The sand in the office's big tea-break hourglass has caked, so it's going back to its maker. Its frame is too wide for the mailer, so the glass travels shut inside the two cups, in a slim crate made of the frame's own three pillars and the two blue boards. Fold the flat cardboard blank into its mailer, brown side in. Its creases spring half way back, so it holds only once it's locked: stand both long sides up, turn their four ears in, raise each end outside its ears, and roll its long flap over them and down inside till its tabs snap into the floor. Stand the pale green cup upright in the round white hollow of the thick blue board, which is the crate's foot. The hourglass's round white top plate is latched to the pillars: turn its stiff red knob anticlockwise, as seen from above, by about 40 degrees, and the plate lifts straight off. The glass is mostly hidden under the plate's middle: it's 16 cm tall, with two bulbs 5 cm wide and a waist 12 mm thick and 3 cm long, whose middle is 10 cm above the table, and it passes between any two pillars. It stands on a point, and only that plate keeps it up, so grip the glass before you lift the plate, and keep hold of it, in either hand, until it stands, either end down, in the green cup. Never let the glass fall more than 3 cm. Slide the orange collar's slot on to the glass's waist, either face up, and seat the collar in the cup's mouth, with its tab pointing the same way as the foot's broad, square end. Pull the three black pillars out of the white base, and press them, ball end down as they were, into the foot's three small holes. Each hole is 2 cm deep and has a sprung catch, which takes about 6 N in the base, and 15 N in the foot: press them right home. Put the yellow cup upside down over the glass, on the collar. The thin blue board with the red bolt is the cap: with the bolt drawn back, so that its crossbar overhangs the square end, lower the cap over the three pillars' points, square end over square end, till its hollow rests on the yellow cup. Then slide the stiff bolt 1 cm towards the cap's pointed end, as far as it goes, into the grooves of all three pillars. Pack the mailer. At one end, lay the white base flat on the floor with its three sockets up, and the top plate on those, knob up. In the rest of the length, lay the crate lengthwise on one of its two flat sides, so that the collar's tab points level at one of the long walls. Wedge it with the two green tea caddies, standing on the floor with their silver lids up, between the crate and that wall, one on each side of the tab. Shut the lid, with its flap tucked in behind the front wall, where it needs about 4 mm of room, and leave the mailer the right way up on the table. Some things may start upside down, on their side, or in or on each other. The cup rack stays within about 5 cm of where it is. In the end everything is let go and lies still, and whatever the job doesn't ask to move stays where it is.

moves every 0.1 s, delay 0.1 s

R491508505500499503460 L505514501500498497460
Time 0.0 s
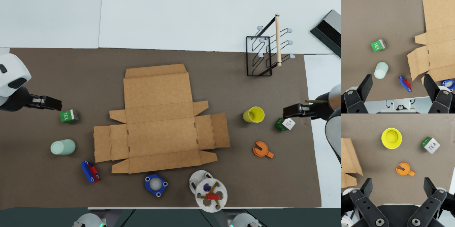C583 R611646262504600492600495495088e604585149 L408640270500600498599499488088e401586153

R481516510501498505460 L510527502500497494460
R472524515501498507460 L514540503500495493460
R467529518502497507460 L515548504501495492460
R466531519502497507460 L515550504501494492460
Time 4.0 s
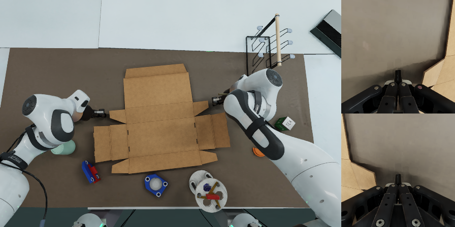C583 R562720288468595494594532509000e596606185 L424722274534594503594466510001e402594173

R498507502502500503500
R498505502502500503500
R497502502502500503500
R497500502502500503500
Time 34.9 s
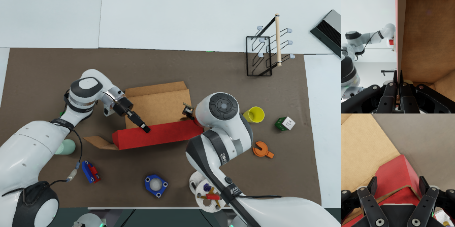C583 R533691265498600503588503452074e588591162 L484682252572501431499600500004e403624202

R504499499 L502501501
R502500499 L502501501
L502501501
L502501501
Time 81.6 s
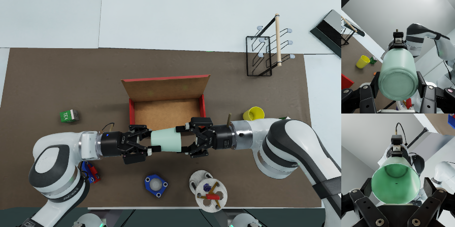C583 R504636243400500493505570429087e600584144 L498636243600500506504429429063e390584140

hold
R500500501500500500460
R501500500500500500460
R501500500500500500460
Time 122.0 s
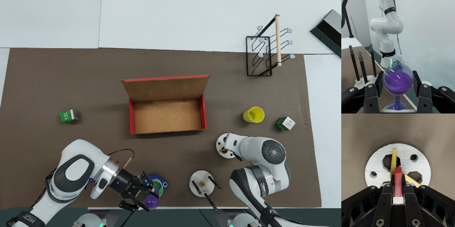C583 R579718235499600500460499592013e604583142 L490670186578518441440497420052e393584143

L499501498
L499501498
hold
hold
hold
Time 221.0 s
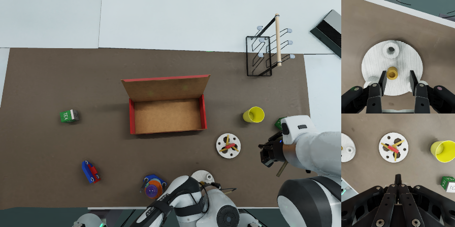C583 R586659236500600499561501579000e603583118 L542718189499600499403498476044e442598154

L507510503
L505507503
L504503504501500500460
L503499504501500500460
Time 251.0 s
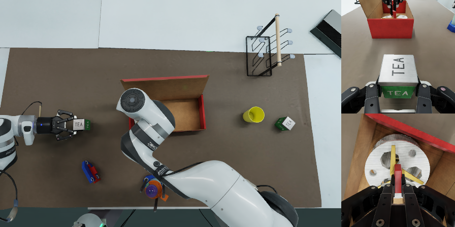C583 R478706271500600500459500591012e560623184 L403710262589545505506500400050e388600180

L500503502
hold
L501497499
L501497499
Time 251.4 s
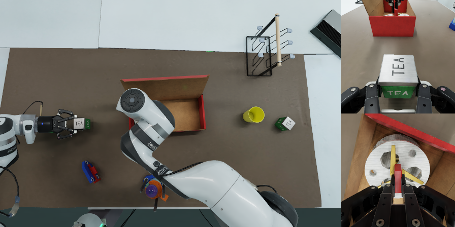C583 R478706271500600500458500591012e560623184 L403711263589545505505500400050e388602182

L500497498
L500497498
L500497498
L500497498
L500497498
L500497498
R498501500 L500499497
R496503499 L501501496
R495505499 L501505496
R494507499 L501509496
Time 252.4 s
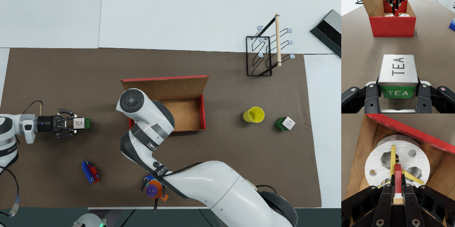C583 R478706270500600499458501591012e560623184 L403711263589545505505500400050e388601182

R494507500 L501511496
R495507501 L500514496
R495507502 L500514497
R496506502 L500515498
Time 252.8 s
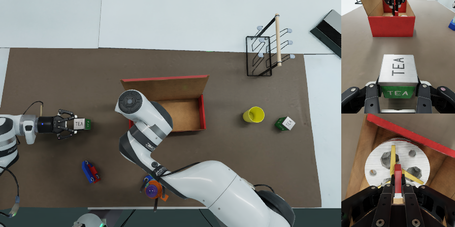C583 R476708270500600499458501591012e559624184 L403711262589545505505500400050e388601182

R497506502 L499515499
R497505502 L499516500
R497505502 L499516501
R496506502 L499516501
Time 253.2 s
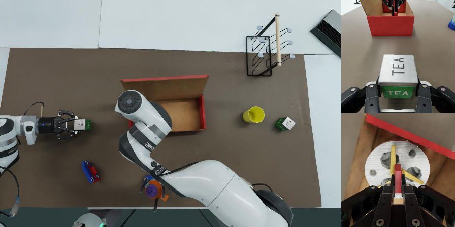C583 R476709269500600499458501591012e559625185 L403712262589544504505500400050e388602182

R496507502 L499515501
R496508502 L499515502
R496508502 L499514502
R496509502 L499514502
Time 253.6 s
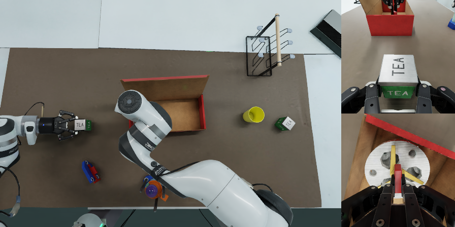C583 R476709270500600499458501591012e559625185 L403713261590544504505500400050e387602183

R496509502 L499513502
R496509502 L499513503
R496509502 L499512502
R496509502 L500508501
R496508502 L500504501
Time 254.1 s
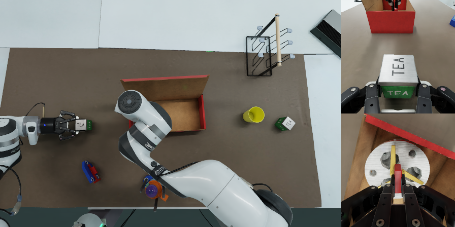C583 R476709269500600499457501590012e559625185 L403716262589545505506500400050e387603184

R497508503
R498507503
R499506503
R499506503
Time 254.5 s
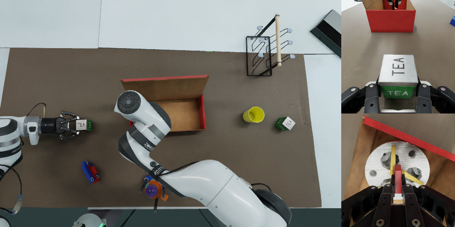C583 R475709270500600499458501591013e559626185 L403716262589545505506500400050e387603184

R499506503
R499506503
R499506502
R499506502
R499506502
R499506502
R499506502
R499506502500501500523 L500500500500500501523
R499506502500501500523 L500500500500500501523
R499506502500500500523 L500500500500500501523
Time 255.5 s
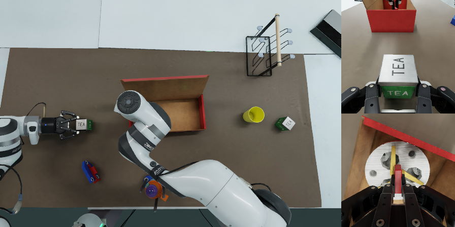C583 R475710269500600499458501591022e558626185 L403716262589545505506500400057e387603184

R500504503501500500512 L500500499500500500516
R501497503
R503493502
R503494501
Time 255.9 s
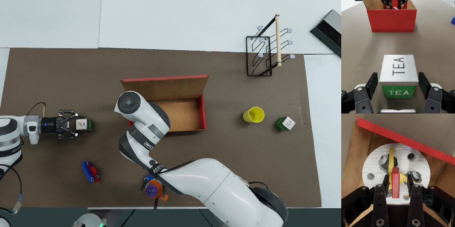C583 R474712270500600499458501591035e558628185 L402716262589545505506500400073e387603184

R503495500
R503495499
R503496498
R503497498
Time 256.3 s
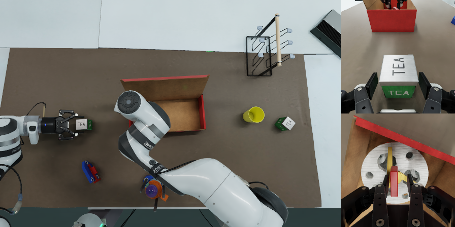C583 R474712271500600500458500591035e558627185 L402716262589545505506500400073e387603184

R503497498
R503488497 L492495498
R503478497 L483491497
R503465497 L472484496
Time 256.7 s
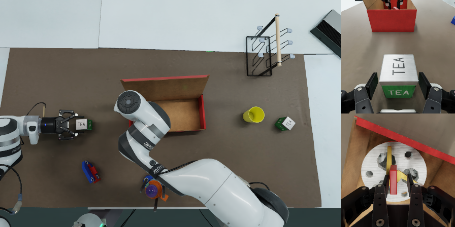C583 R474709271500600500458499591035e558626185 L402716262589545506506500400073e387603184

R503456497 L463478495
R501463497 L467480495
R517464498498506500540 L471467492499502498515
R533465499498512500540 L476455489499503495515
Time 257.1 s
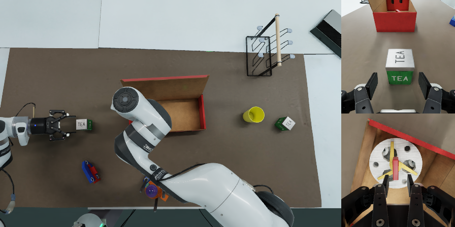C583 R476697271500600501460499592035e560622183 L392711262590544508508502400074e384603182

R545472499498515500540 L488449487498503493515
R552479496497515500539 L496447486498503494500
R553485491496514501526 L504450485498502494500
R537493488496510502513 L506463487498502497500
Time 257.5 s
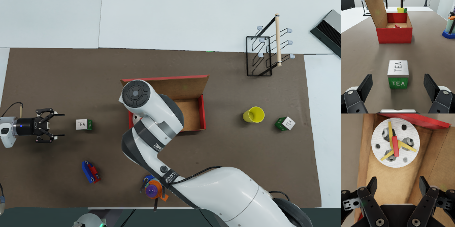C583 R490688274503600502474499597087e566614181 L390697261593535508507502400088e382601179

R535497489497510503500 L510465485498502497500
R535499490498511503500 L514465483498502496500
R540499491498512504500 L517461481498501494500
R531499491498509504500 L515468484498501496500
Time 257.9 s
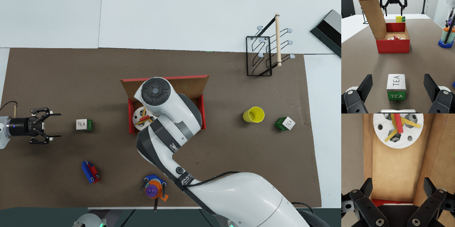C583 R502686273504600501485499599087e572607177 L393688259595531506506502400088e383598175

R533498491498510504500 L517466485498500495500
R535498491498511504500 L520463486498500494500
R539498492498512504500 L524459486499500493500
R529499492498509504500 L520466489499499494500
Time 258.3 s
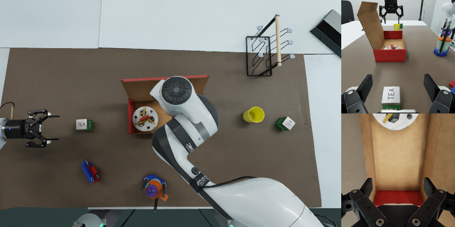C583 R514685273504600501496499600087e578601174 L396679256596527504504501400088e384595171

R530499492498510504500 L522465490499498494500
R532499492498511504500 L524462490499498493500
R537500493499512505500 L527458489499498492500
R527500494499509505500 L522466490499499494500
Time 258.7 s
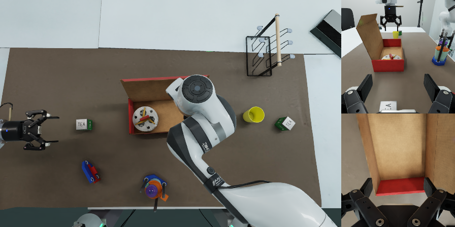C583 R526684273504600500507500600087e582597170 L402670254598521505504501400088e386592166

R529500494499510505500 L523465490499499494500
R531500493499511504500 L524463490499498493500
R536501494499512504500 L527459489499498492500
R526501494499509504500 L522467490499498493500
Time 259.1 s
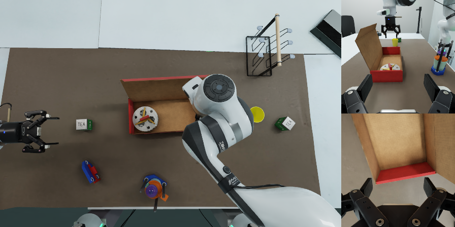C583 R538684273504600500518500598087e586594167 L407662252599516505505501400088e387589160

R527501495500510505500 L521468489499499493500
R529501495500511505500 L521469490499499493500
R535502495500512505500 L522467490499499492500
R526501495500509505500 L518474492499499493500
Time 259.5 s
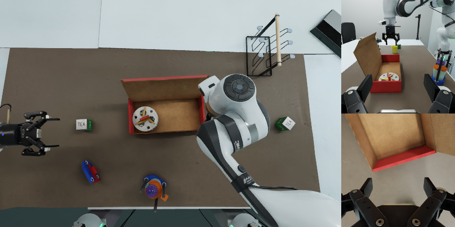C583 R549684273504600499528499596087e590592164 L412654251599510505505502400088e389587156

R527501496500510504500 L517476492499499493500
R529502496500511504500 L515477492499499492500
R534503497500512504500 L515476492499499492500
R525503497500509505500 L513481493498499493500
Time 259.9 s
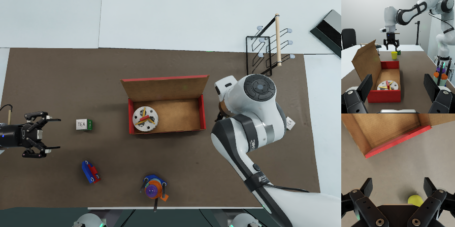C583 R561685272504600499539499592087e593590161 L416649249600504505505502400088e390587154

R526503498500510505500 L510485494498499495500
R528504498501511505500 L507488495498499497500
R533505498501512504500 L505489496
R524504498501509504500 L505489496
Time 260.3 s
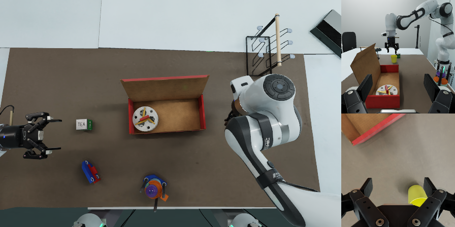C583 R573686272504600499548499587087e596589160 L417648249600502505505501400088e390586153

R525504498501509504500 L504491496
R527505499501511504500 L503494497
R533507499501512504500 L501498498
R524506499501509505500
